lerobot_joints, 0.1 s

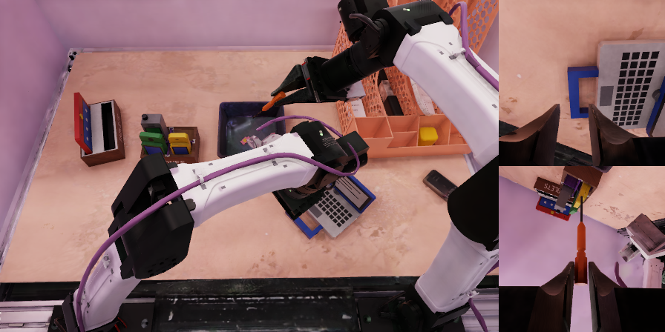R joints 18 109 107 -65 -34 93, 373 -52 245, 13 63 -76, -90 -24 -35, 13. L joints -63 130 114 -74 -15 -100, 221 -87 72, 24 13 -96, 61 -79 5, 31. Camera -24 18 701, 48 -1 -88, -1 -100 0
{"right_j1.pos": 18.5, "right_j2.pos": 109.0, "right_j3.pos": 107.1, "right_j4.pos": -64.9, "right_j5.pos": -34.0, "right_j6.pos": 92.9, "right_grip.pos": 15, "left_j1.pos": -62.7, "left_j2.pos": 130.0, "left_j3.pos": 114.5, "left_j4.pos": -74.1, "left_j5.pos": -14.9, "left_j6.pos": -99.6, "left_grip.pos": 36}

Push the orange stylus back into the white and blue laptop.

{"right_j1.pos": 18.5, "right_j2.pos": 109.0, "right_j3.pos": 107.1, "right_j4.pos": -64.9, "right_j5.pos": -34.0, "right_j6.pos": 92.9, "right_grip.pos": 0, "left_j1.pos": -63.8, "left_j2.pos": 134.8, "left_j3.pos": 120.7, "left_j4.pos": -78.7, "left_j5.pos": -13.5, "left_j6.pos": -101.7, "left_grip.pos": 37}
